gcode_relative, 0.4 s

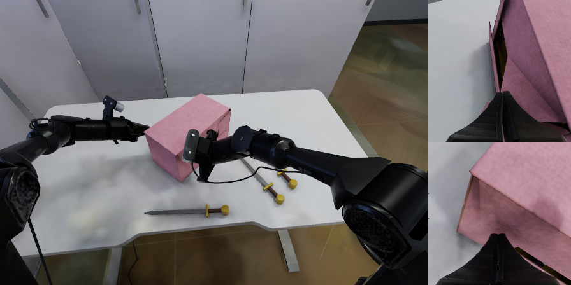R 367 26 97, 39 59 -71, 92 -24 30, 0. L 478 167 116, 45 -74 -51, -74 -62 26, 0. Camera -15 -10 607, 65 -5 -76, -7 -100 0

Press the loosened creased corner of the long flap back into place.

T1 G91 G1 X-5.7 Y-5.6 Z-0.2 A0.4 B0.1 C-0.3 S0.0
T2 G91 G1 X10.2 Y9.7 Z1.2 A0.1 B-0.2 C0.0 S0.0
